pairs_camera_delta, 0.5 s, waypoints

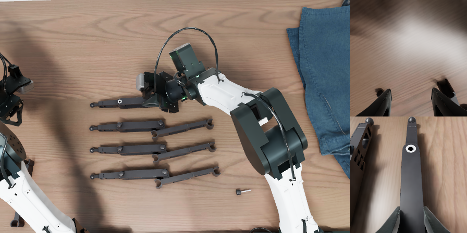R -82 -45 950, -80 24 56, -5 -94 34, 19. L -429 7 886, 4 55 84, 88 38 -29, 38. Camera 907, -2 -34 -94

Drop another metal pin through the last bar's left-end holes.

R: rotation rx=-0.1 ry=+0.0 rz=+0.0 grip=-8 | L: position x=-56 y=+30 z=+14 rotation rx=-7.6 ry=-11.6 rz=-11.0 grip=-1
